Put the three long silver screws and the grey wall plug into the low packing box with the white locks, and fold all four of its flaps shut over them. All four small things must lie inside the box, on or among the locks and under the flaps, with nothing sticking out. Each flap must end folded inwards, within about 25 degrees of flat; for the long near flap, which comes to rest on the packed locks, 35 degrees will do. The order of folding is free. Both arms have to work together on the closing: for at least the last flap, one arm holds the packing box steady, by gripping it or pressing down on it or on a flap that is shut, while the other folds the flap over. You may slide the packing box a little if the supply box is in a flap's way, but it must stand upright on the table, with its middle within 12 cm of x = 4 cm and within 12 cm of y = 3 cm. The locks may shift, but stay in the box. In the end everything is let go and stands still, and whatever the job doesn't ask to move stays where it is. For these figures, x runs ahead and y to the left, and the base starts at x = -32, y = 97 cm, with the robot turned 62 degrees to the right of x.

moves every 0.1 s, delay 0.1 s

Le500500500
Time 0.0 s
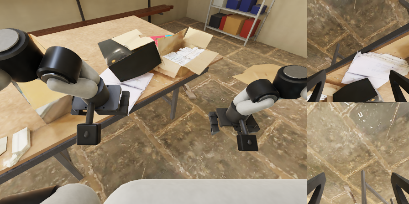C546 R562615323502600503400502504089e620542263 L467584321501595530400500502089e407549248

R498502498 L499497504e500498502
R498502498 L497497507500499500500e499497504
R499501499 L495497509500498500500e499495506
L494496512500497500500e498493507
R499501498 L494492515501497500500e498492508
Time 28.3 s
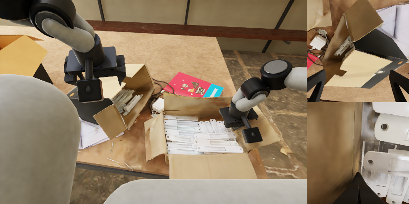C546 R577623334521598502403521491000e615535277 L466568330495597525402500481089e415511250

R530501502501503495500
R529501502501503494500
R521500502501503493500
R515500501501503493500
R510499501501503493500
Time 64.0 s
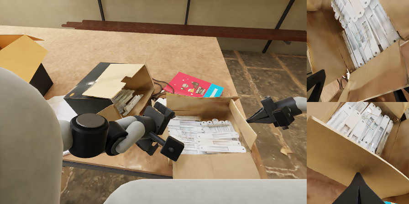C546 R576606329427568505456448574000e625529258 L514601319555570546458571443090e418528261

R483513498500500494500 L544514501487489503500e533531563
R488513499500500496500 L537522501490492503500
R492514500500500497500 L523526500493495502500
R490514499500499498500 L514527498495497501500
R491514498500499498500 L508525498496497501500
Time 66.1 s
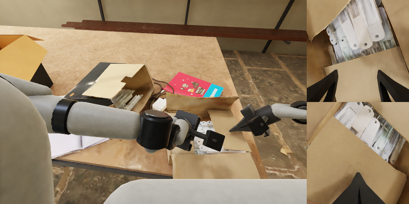C546 R569614326435576504450454574000e625530258 L533610320545582535462553425047e433542287

R531484473500501507500 L482473527506531508461
R535492469500502508500 L481479529506531508477e497465489
R535497466500502509500 L484482525505532508500e503478498
R533499465500501510500 L486480525505532508500
R528510468500501509500 L488481525505532507500
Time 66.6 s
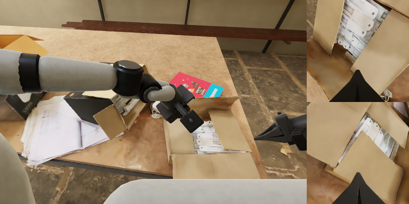C546 R583608312424565505457445572000e623519256 L528598330551585512423551463000e431525283

R522520471500501509500 L490484524505532507500
R511531477500501509500 L491486528505533507500
R503538481500501507500 L493488531504533507500
R499539484500501507500 L496491541504533507500
R499539484500502506500 L499497546503534507500
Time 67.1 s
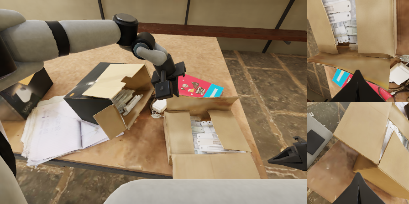C546 R591620300417555504464440571000e624529256 L521589345541591491411542518000e443526294

R489531488500502505500 L504516537502527505500
R479522492500501504500 L507534526501523504500e571510521
R474510497 L505537498499515503500e534497505
R471503497 L501533481499508502500e508489496
R475499498 L498526467500504502500
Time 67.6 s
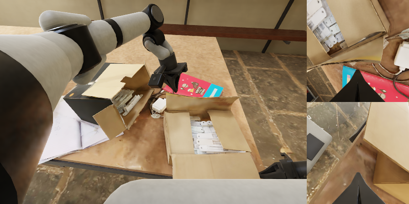C546 R584633294414551505468438572000e625540256 L522600355531593481420536548000e466531306

R483498501 L498512462
R492499501 L495515475503499501500
R498499500 L493526482
L495527494
L495526498
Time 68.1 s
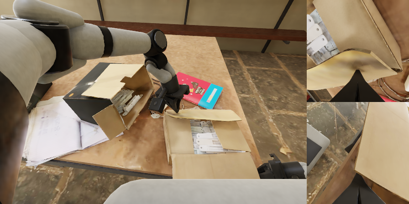C546 R577633294414550505468438572000e625539256 L523610341531593482421536550000e459527302

L497514503
L499505502
L499501502
L499501502
L499501502
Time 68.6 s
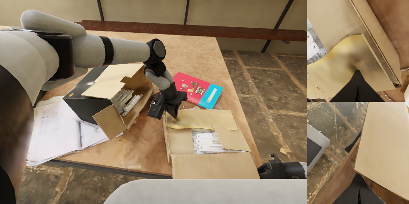C546 R577633294414550505469438572000e625539256 L522615340530594481421535550000e458530302

L498501502
L498501502
L499501502
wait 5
L499501500
hold
L499502500
hold
hold
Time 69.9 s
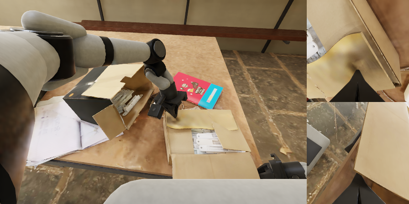C546 R577633294414550505469438572000e625538256 L522615341530594482421535550000e458531303

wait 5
L500502500
L499502500
hold
hold
hold
R498487498500500499500
R496474495
R497462499500500497500
R495457504500501496500 L500502500
R495455513500500494500 L500502500
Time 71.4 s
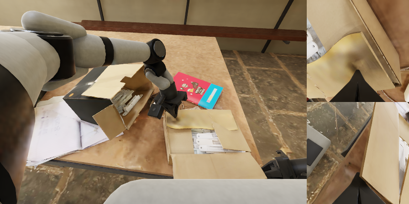C546 R577622293415553506467440573000e624527255 L522615341530594482421535550000e458531303

R495456520500499492500 L500502500
R495465533500499490500 L500502500
R495474542500499489500 L500503500
R494489545500499489500 L500503500
R492502543500499489500 L500502500
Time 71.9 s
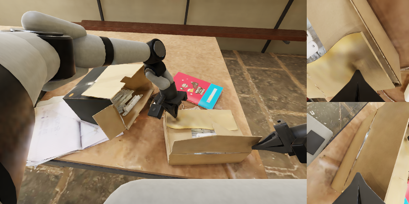C546 R575605307426567504458448574000e620513253 L522615341530594482421535550000e458531303

R491510534500500492500 L500502500
R491513524500500495500 L500502500
R493514517500499496500 L500502500
R494513517500499497500 L499502500
R496507511 L499503500
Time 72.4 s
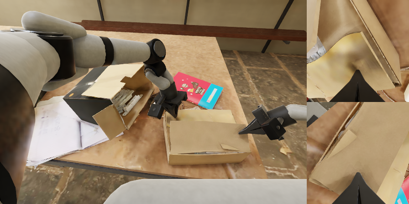C546 R572610321436577503450455574000e623520256 L522615341530594482421535550000e458531303

R498503505 L500503500
R500501502 L500503500
R500501502 L499503500
R500501502 L499502500
R500501502 L499502500
R500500502 L500502500
R500500502
L500502500
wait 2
R503487500501500500540 L499489500500499501540
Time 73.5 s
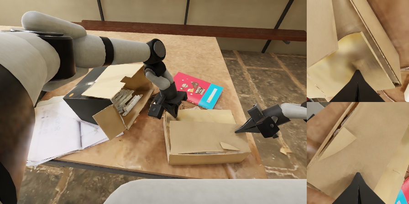C546 R571611323436577503450455574000e623522257 L522615341530594482421535550000e458530302

R506475500500500500540 L498477499500499501540
R525466496500500499531 L490462492500500501531
R542465493500499499511 L484448484500500500511
R544474494 L484456484
R531482494 L486468489
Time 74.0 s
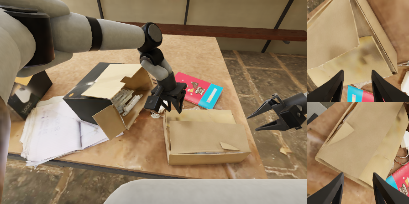C546 R582598323436577505450454574039e621514255 L519601337530594481420535549039e455521299

R513491494 L493484492
R503498495 L497496494
R501500496 L501499496
R501500496 L502499496
R501500497 L501499496
R501499497 L501499496
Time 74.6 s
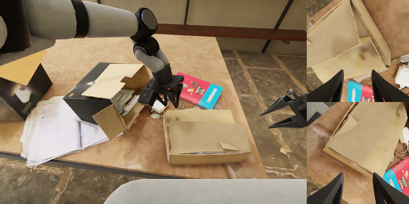C546 R587595322436577504450454574039e620511254 L516595336529594483420534549039e452515295

R500499498 L501499497
hold
hold
hold
hold
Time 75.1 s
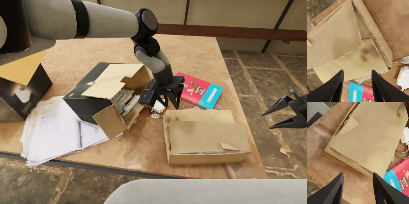C546 R587595322436577504450455574039e620510254 L517595335530594482420535549039e452515295

hold
hold
hold
hold
hold
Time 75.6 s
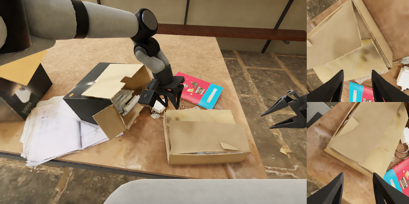C546 R587595322436577504450455574039e620510254 L516595334529594482420535549039e452515295

hold
hold
hold
hold
hold
